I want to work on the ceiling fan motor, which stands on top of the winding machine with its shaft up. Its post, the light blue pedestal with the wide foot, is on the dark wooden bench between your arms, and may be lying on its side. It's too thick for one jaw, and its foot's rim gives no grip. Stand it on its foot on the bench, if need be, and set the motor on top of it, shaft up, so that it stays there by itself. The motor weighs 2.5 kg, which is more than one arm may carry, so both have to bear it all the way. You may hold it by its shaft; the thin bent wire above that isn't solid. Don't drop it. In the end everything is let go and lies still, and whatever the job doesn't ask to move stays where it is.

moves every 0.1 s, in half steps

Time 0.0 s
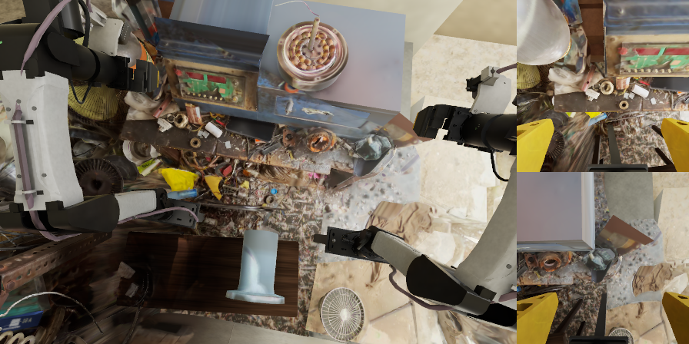C576 R600632306508588546598501482094 L427632338509589545598499483094

R480512503501496506500 L519512495500504503493
R461524508501490511500 L537524488500510503493
R437532510503486520500 L556530480502514504482
R418528508508482526500 L562528472506514505485
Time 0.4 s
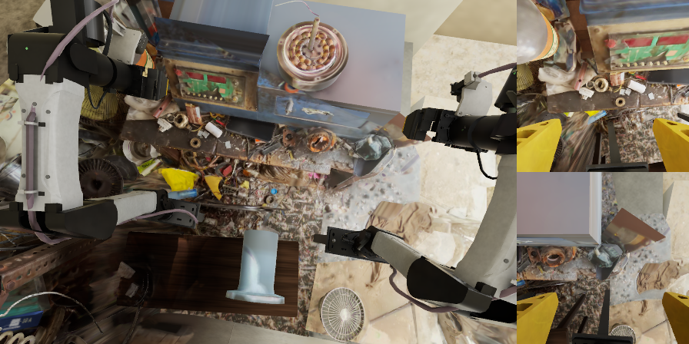C576 R595638306501590543599506486094 L434638336510590542597500475077

R410526506508482529500 L564528469508514506493
R431510505509486522500 L540516478508506503500
R429512501506486525500 L535518477508506503485
R423518499507484528500 L542522474509508504485
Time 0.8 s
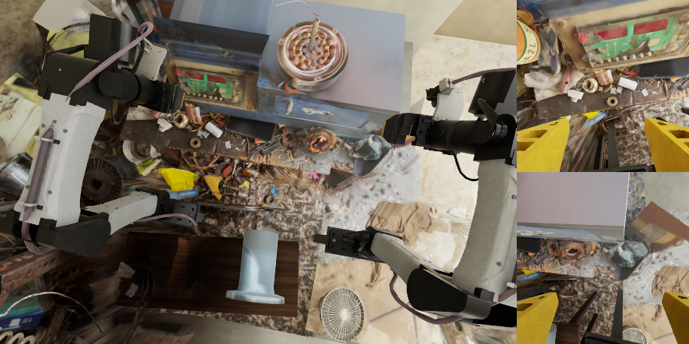C576 R587643307490589544599515492094 L441643333512590543595503468066

R408526495504482531500 L554530466508514506493
R430512496505486524500 L533516477508508503500
R429510494503486525500 L528518476509506502485
R423514492502486527500 L536522472512508501485
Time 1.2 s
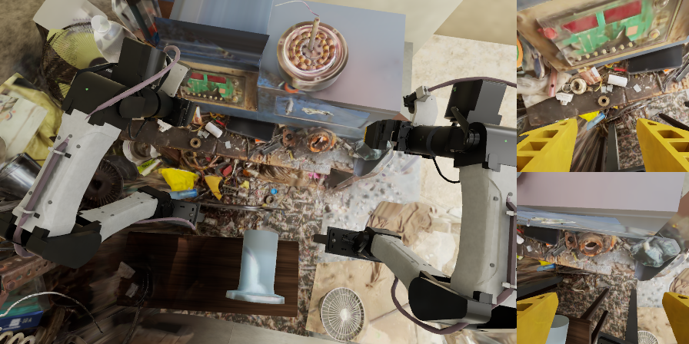C576 R575649306476588541596527500094 L451649327514589543591506458048

R411522485498482532500 L549530462510514503493
R407524479496482535500 L546532460510514503485
R407522474496480535500 L543532460512512501485
R409518473496480535500 L539530462513510500493
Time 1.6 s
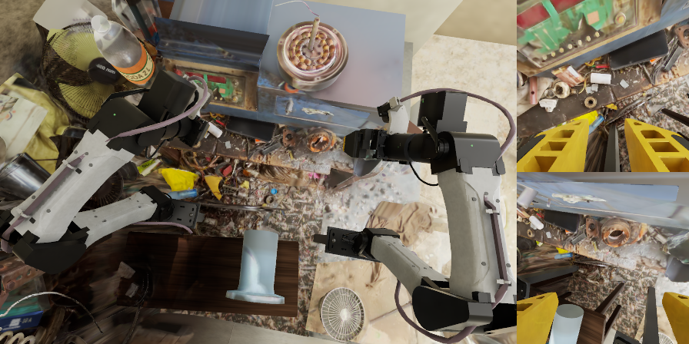C576 R564655303462586535592538507094 L459656320517588544585509448030

R410516469493480535500 L538528461514510498485
R411518465490480536500 L537530458514512498485
R415516463492482534500 L533528460512510497493
R417514457490482533500 L532528459512510497490
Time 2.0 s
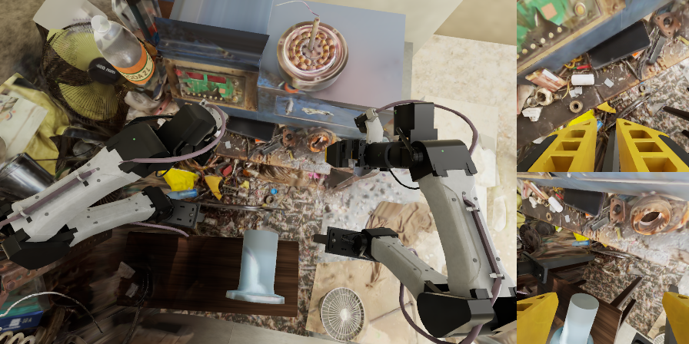C576 R550662298446580525584552514094 L467663310523586546578513438012

R418512452487480533500 L533530457514512495490
R424510454487482533500 L528526461512510494500
R426510451484480533500 L526526459513512493496
R425510443482480534500 L527526455514512491500
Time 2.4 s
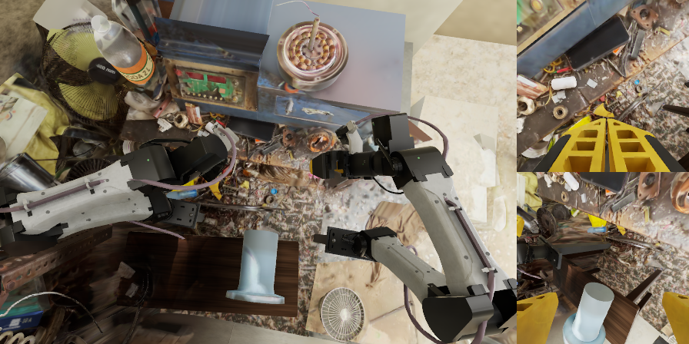C576 R541667292436575514577562516094 L473669303529583547571514431000

R433506446484480531500 L523524460512512491500
R435506443480480530500 L522524459511510489500
R435508437480478530500 L525526454513512487500
R443506443479482527500 L520522457511510489500
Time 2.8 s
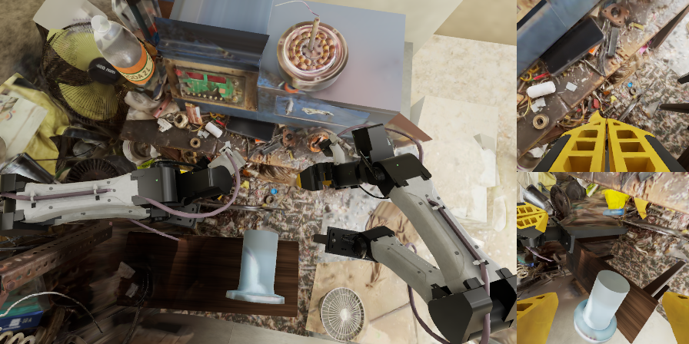C576 R532671283427568500567572517094 L478675294538580547562516423000

R447508437475480526500 L518524456510510487500
R447508431472478527500 L519526452511514483500
R453506439475480523500 L514520458509510484500
R456506436472480524500 L511522456509510484500
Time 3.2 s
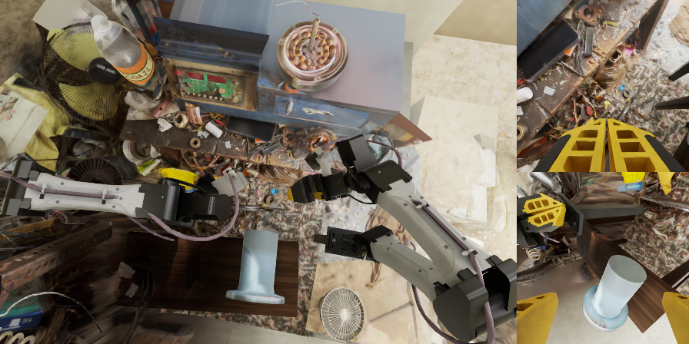C576 R524676273421559483558581514094 L481682283548575545553516416000

R457506432471478525500 L518522451509512482500
R465504438471480521500 L512520459507510485500
R470502434469480521500 L510520457505510484500
R468502433469478521500 L513522447505514481500
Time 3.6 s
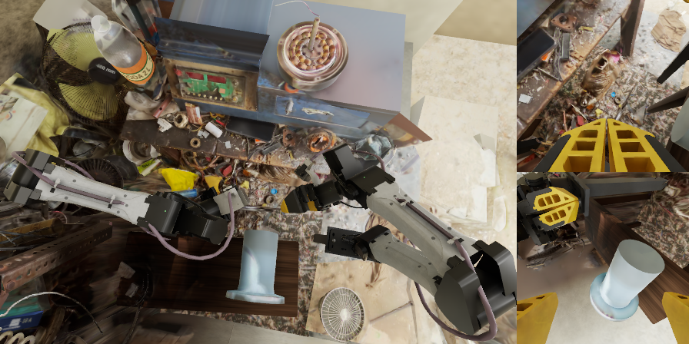C576 R520680264419550468550586509094 L484687273559570540544513411000

R473500437471480518500 L509522452504512485500
R477500435469480517500 L506522452504512485500
R478498433468478518500 L508522443502512481500
R483500437468480516500 L505522448502512484500
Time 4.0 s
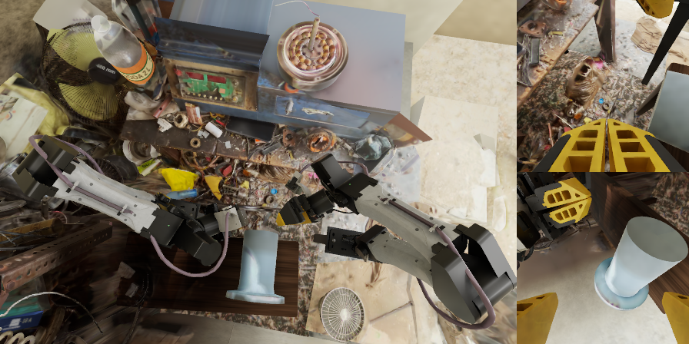C576 R517683254421541454545589502094 L485692262569565532533511406000

R489498436466480514500 L502520448501512483500
R489496436465478513500 L502520441499512482500
R490496437466478512500 L498520443501512483500
R494496442467480513500 L495520448499510484500
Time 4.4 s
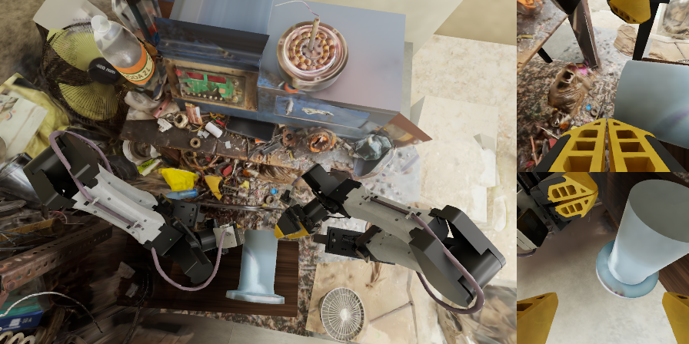C576 R515686245425531441543590493094 L485697250576560523522508403000

R496492449470482513500 L494514452498508483500
R500492454473484509500 L494512458497508485500
R499488462476486509500 L496508466497506488500
R499486469480488510500 L497504478499504489500
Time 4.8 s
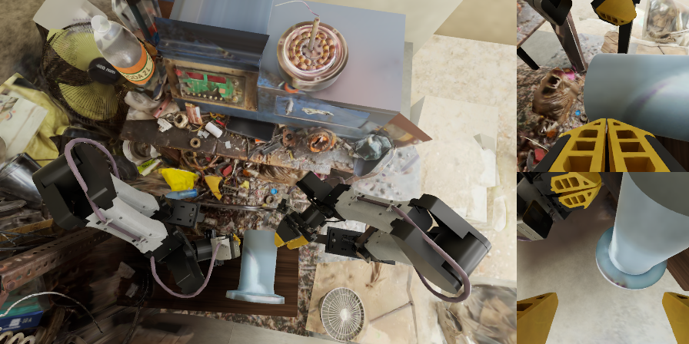C576 R515687239430523433542590486094 L484700242581556515515505401000

R497486475483490509500 L497502480500502490500
R499486479486492509500 L498502483499502492500
R500488480485492506500 L498500486499500492500
R500488480485492506500 L498498486499500492500
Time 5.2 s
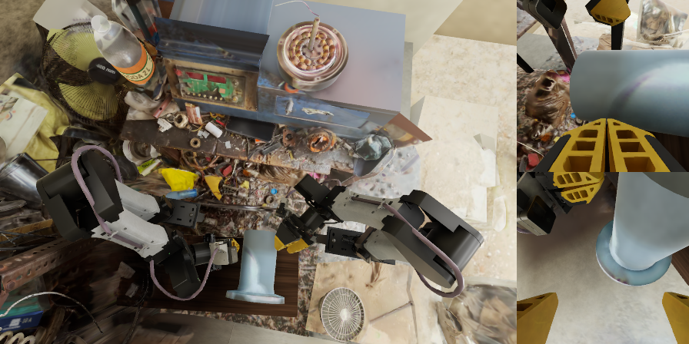C576 R515688236431519430542589483094 L484702239583554513512504401000

R499488482487492507500 L498498486499500492500
R499488484488492509500 L499496484496500492500
R499488484490494507500 L500496487496500492500
R499486489493494510500 L502494491498500493500
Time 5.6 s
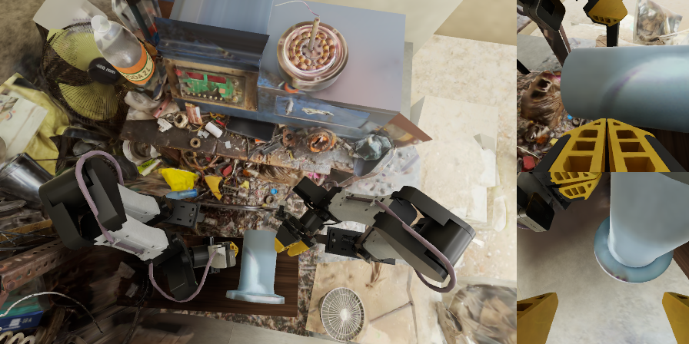C576 R516689235433517428543588481094 L483702237584553511511503401000

R497482490494496508500 L502494497
R498484493494496508500 L502494501
R496484495496496509500 L502494501
R496484495496496509500 L502494501
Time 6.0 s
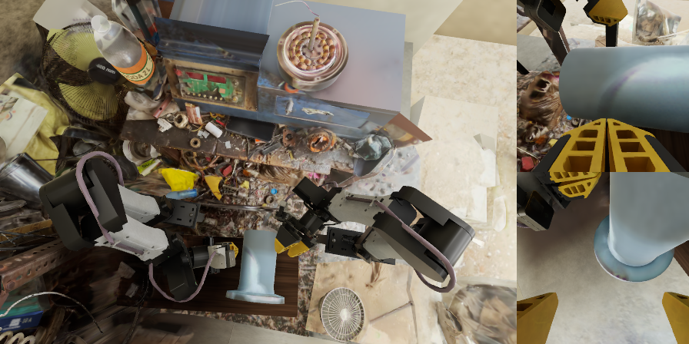C576 R516688234433516427543588480094 L483702236584553510511502401000

R495484496496496509500 L502494501
R496486499497498508500 L502494501
R494488501498498506500
R495492504
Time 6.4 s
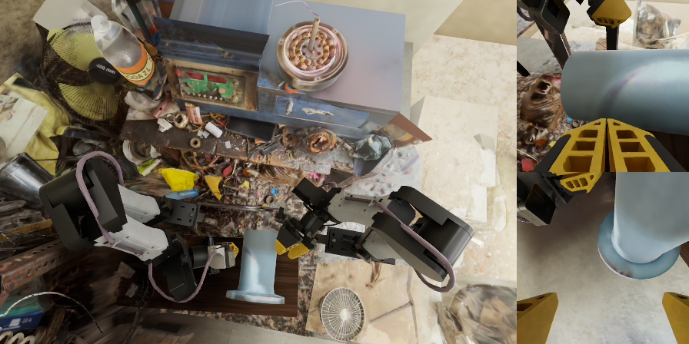C576 R516687233434513426541589479094 L483702236585551511511502401000

R495494504
R495498504
hold
hold
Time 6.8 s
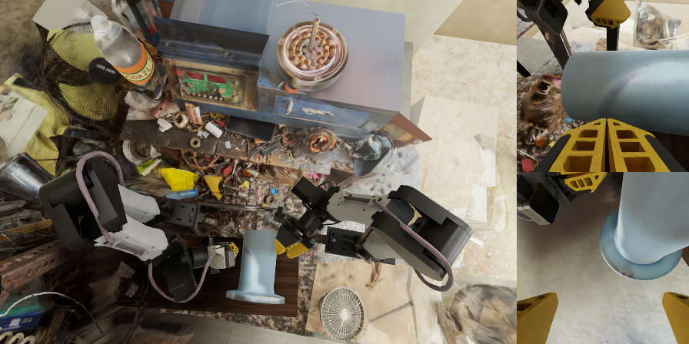C576 R515686234434512426539590479094 L483702236585551511511502401000

hold
hold
R501520498 L500520497
R500538497 L500538497
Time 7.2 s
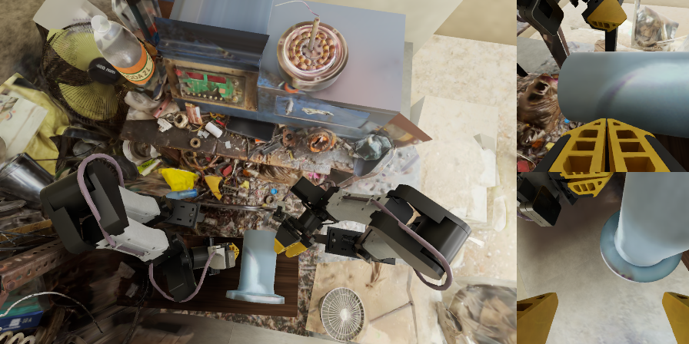C576 R514687235434512426537591481094 L484703235586550510511500401000

R503564492498498493500 L497566500
R512580484491498486500 L495580504505498504500
R511582483493498487500 L496578505506498505500
R508576486494498491500 L497570508505498504500
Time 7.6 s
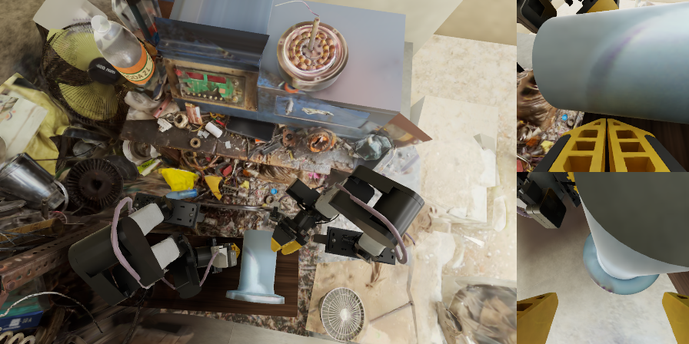C576 R513699235434512425537591482094 L483715235586551510511500401000

R504560485493500487500 L504550505
R499550489493500487500 L506540505
R496536489488502483500 L513524500
R494534488486502479500 L516516495
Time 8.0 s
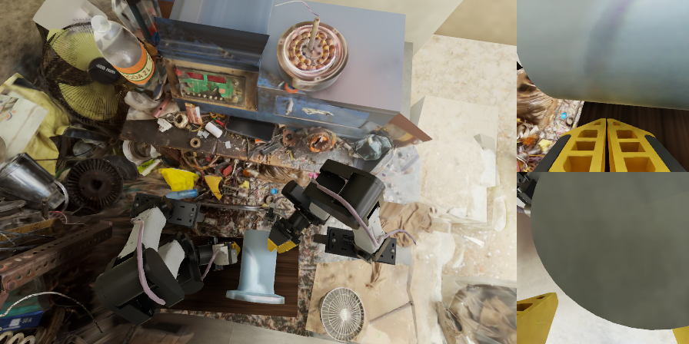C576 R510706235435511425532594486094 L483720236585551510512501401000

R490528487485502476500 L522508494
R483528489485502476500 L523506493
R488524493488504476500 L518506493
R493522500489508474500 L517502491
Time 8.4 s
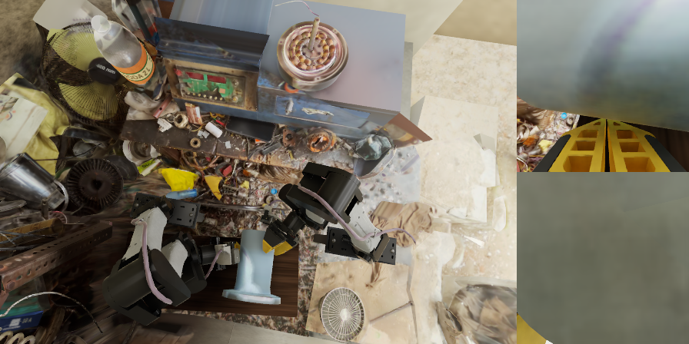C576 R507708233436510424536592482094 L485722236585552510511502401000

R494516508496510482500 L521496489500498497500
R490518513503512490500 L524492485498496493500
R488518516506512492500 L528488483496496492500
R488520516507512490500 L531486483494494491500
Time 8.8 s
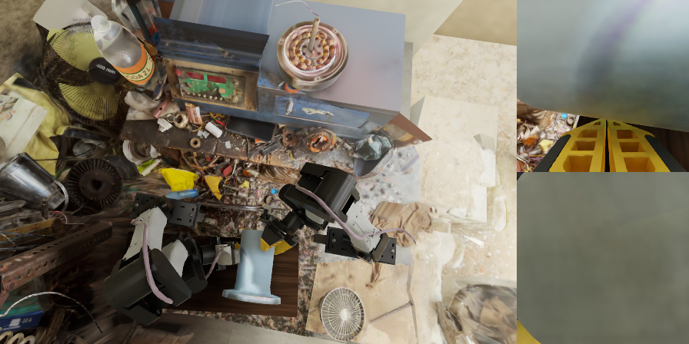C576 R506708234435511425537591481094 L485722236585552510511502401000

R484518518508512493500 L532482482494494488500
R481516521511512496500 L533480480494494488500
R476516525514512498500 L536478480493494487500
R475514526516514499500 L537478478493492487500
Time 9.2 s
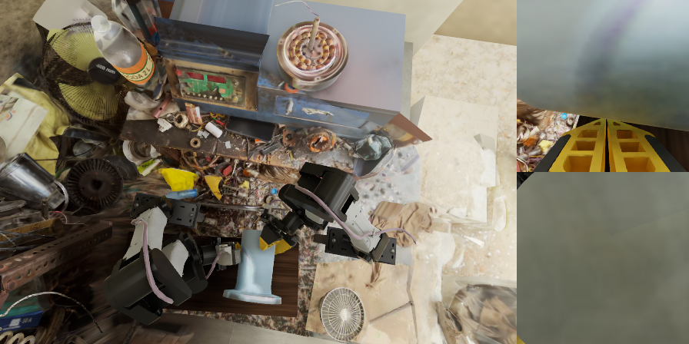C576 R506709234434513426540589479094 L485722236585552510511502401000

R476512525516512502500 L536478480493492487500
R476510525518512503500 L536478480493492487500
R479510524518512503500 L536478480491492486500
R479510524518510503500 L536478480491492486500
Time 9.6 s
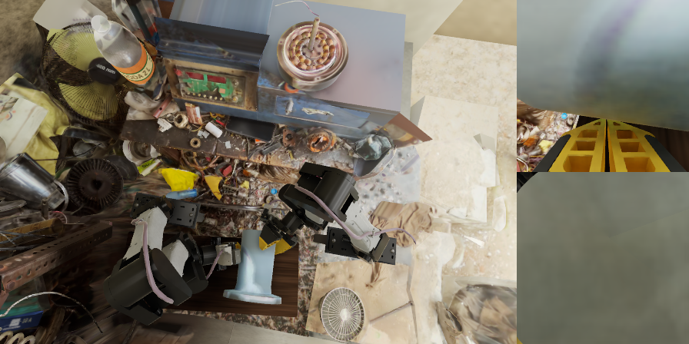C576 R505710234434513426541589479094 L485722236585552511511502401000

R479510524518510503500 L536478480493492487500
R479508524518510506500 L534478478493494487500
R480508523518510506500 L534478478493494487500
R480508523518512506500 L534478478493494487500
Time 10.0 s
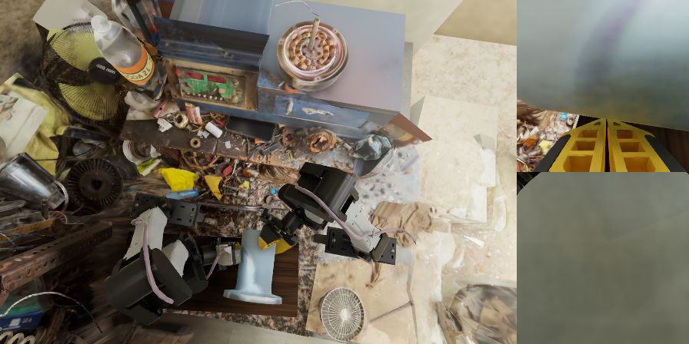C576 R505710235434513426541589479094 L485722236585552511511502401000

R480508523516510505500 L534478478493492487500
R480508523516510505500 L534478478493492487500
R480508523516510505500 L536478480493492487500
R480508523516510505500 L534478478491492486500
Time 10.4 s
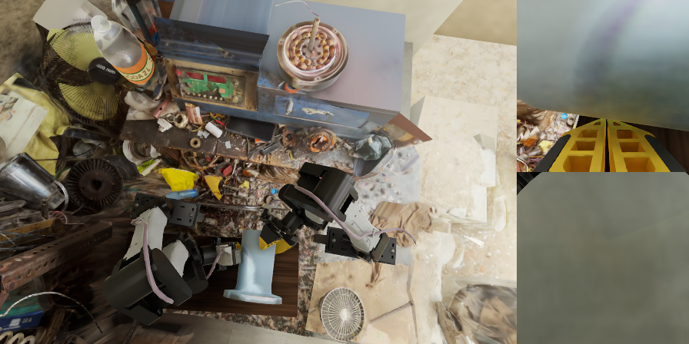C576 R505710235434513426541589479094 L486722236585552511511502401000

R480506523516510505500 L534478478493494487500
R473494515518506509500 L534466476489490484500
R470482507520502513500 L533452470487488480500
R471468498522498517500 L537440465484486475500
R479458491521496521500 L542428462480482470500
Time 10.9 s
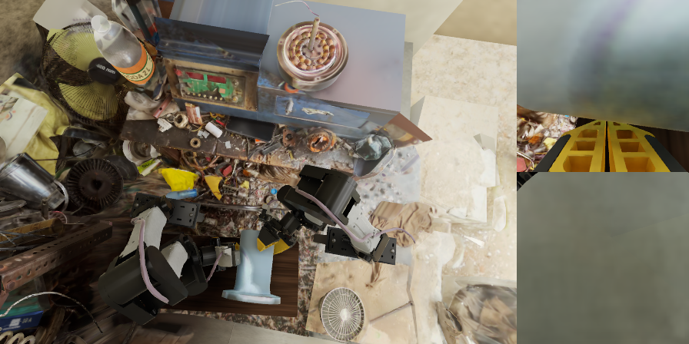C576 R504710234434516427541589482094 L484722235584554512510505401000

R478452496526500525500 L547416465478474463500
R476450502529504527500 L553404467477466457500
R468450508532508527500 L556394470478460450500
R463452515535510527500 L558388474476456446500
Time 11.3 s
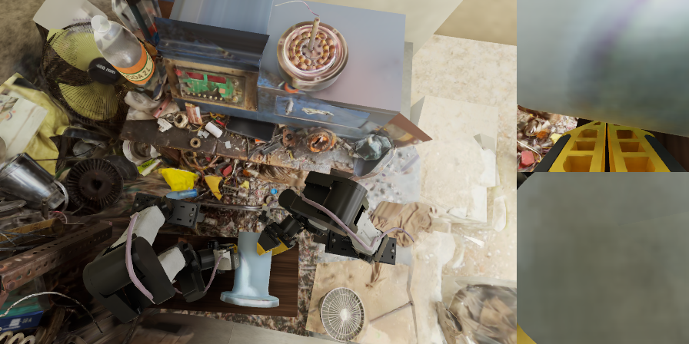C576 R503707233432521430539592490094 L483721235582555517514509401000

R459448534538512529500 L559384485475454441500
R455444552542512534500 L561380499474452435500
R449438567548514542500 L559376512479450431500
R443436577553516546500 L557372524484448429500
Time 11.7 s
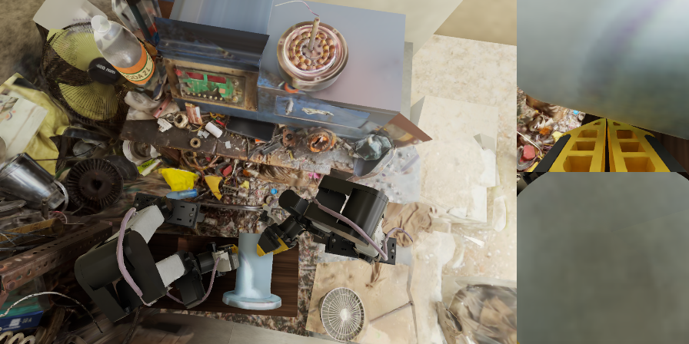C576 R503705233431527433539592496094 L483717236582551526526509404000

R449432587555510547500 L558372532485448428500
R456426590554504549500 L559370538484450425500
R458420591552498550500 L560370541484454425500
R458418588548492552500 L557374541485458428500
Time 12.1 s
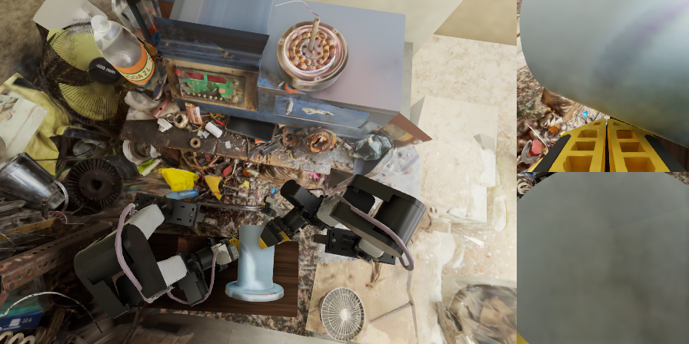C576 R505703240429532437537593506094 L484714242580546538540506409000

R458412584545490552500 L553376543488460430500
R457404586543490556500 L548380552491460433500
R457398586539490558500 L547382556493462434500
R456390584536490558500 L545386560495466438500
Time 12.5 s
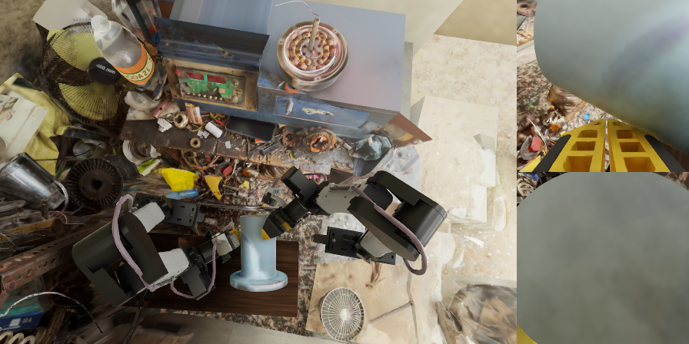C576 R506700248430537439535592515094 L485711250578544544550499413000

R455382579534488561500 L542392560495470444500
R453372575534488564500 L542396560501474450500
R455366549531486564500 L544402541498482460500
R456360524530484566500 L546406525496490469500
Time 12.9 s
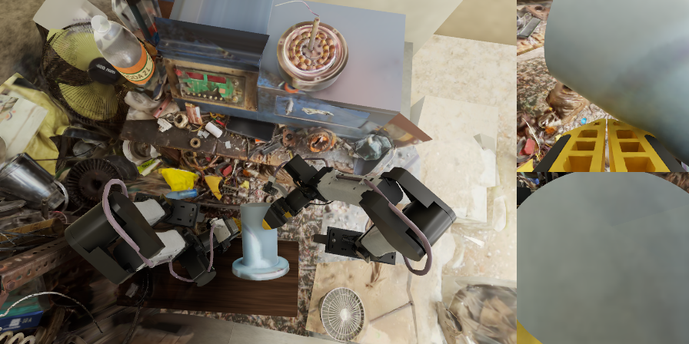C576 R507697256429543444533590527094 L486707257579543544552490415000

R456366502529486560500 L544410506496490472500
R454372488529488557500 L541414496499486472500
R458378473527488553500 L539414485496482469500
R461384462525484549500 L541414476494482468500
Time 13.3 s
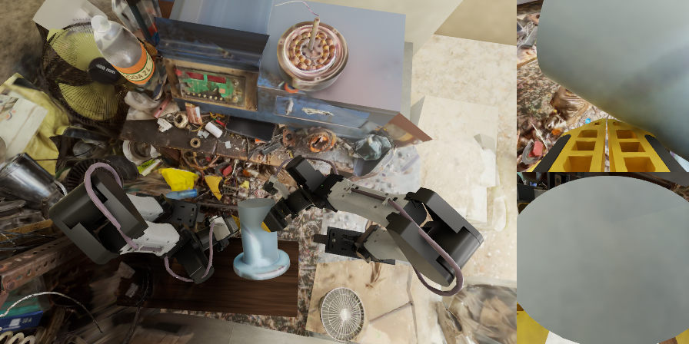C576 R506694257427549453533586539094 L485704258579544543550495414000

R464394458524484544500 L541416473491482466500
R467404457525488539500 L539420472490482464500
R469412458528492536500 L538422474490482464500
R471420463528494532500 L535424477490482464500
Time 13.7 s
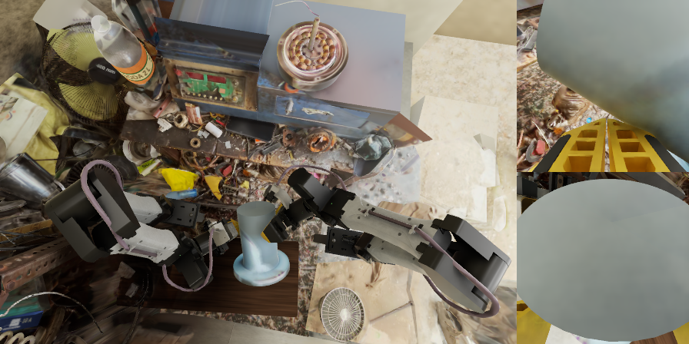C576 R505691252425555464534579550094 L484701255578544544550498413000

R471422463527496531500 L533424477490482464500
R471426463528498529500 L531424479492482464500
R472428464527500528500 L530424480494482465500
R474430465525502527500 L529426482497482465500
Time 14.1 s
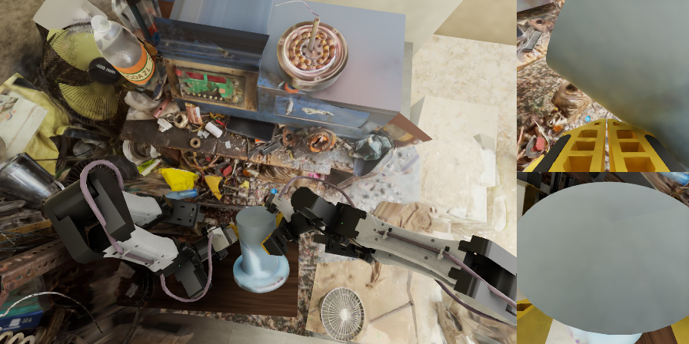C576 R505689248423558473535573559094 L484699252577545545551497414000

R476436459532508524500 L528426473498484463500
R478442456535514524500 L526428467500486464500
R479448469529514522500 L526434472497488465500
R482458481524516521500 L528442473494490465500
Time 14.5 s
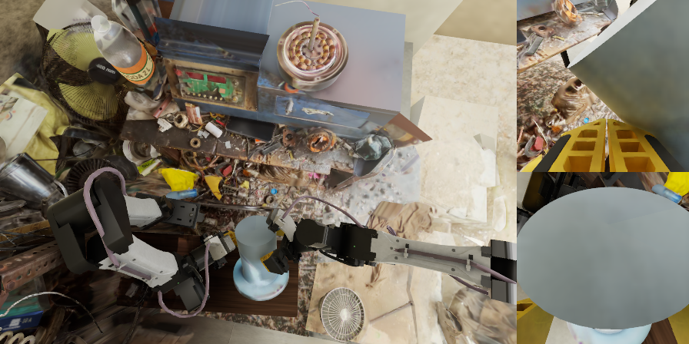C576 R505686240421559486535563569094 L484695247577542547553497415000

R484464488524516518500 L526446479499490469500
R486468489524516518500 L527448478499492472500
R485470496521516516500 L526452479499494472500
R486474502518516516500 L525454481499494474500
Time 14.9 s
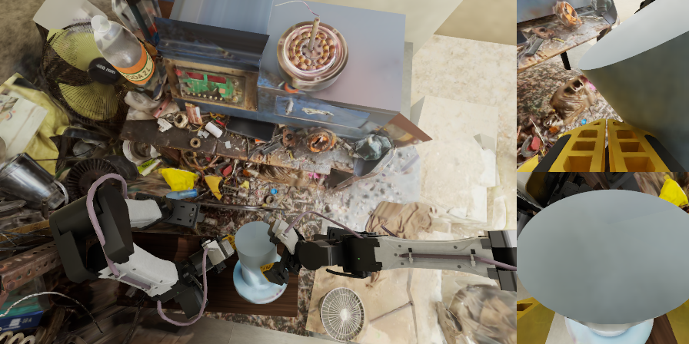C576 R505686235419559495536555576094 L484694244578540548554495416000

R486476505518516516500 L525456481501494476500
R489478504518516516500 L526458479498496476500
R489480504519516515500 L524458478498496476500
R490480510516516512500 L523460483500498477500
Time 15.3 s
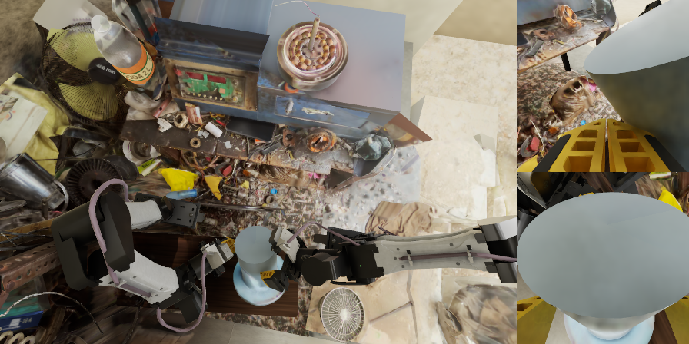C576 R504686232418557501535550579094 L484693242578539549555495417000

R489480517511516511500 L524462485499498479500
R489480521507516510500 L523464490500498480500
R489480524504514511500 L523466490501498483500
R489480524504514511500 L523466490501498483500
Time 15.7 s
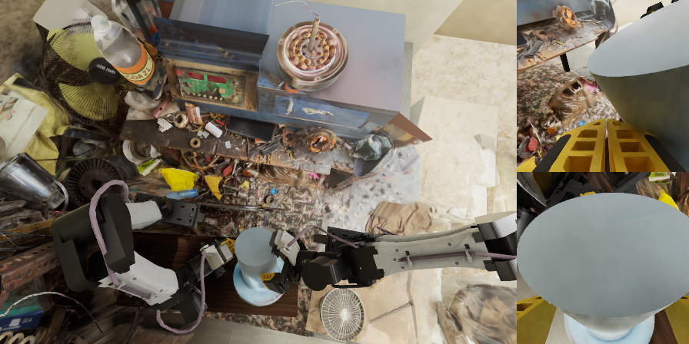C576 R504686231417556502535548580094 L484692242578538549555494417000

R490480523506514509500 L523466490501498483500
R490480523506514509500 L524466491501498483500
R489480524504514511500 L523466490501498483500
R489480524504514511500 L522466491501498483500
